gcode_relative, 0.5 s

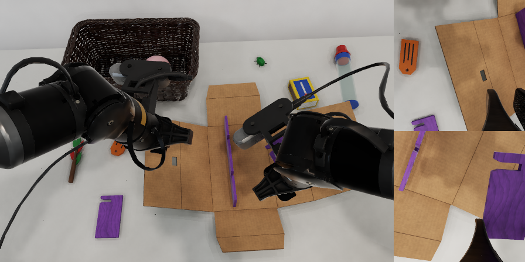R 213 -130 119, 24 -21 -95, 42 -86 30, 44. L 274 93 145, 30 -18 -94, -24 -97 11, 18. Camera 6 11 625, 50 4 -86, -1 -100 -5

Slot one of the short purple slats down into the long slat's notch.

T1 G91 G1 X-15.9 Y-16.0 Z30.7 A-9.6 B-6.5 C17.8 S38.3
T2 G91 G1 X-10.9 Y-47.9 Z37.0 A-10.8 B-2.6 C-16.8 S25.9
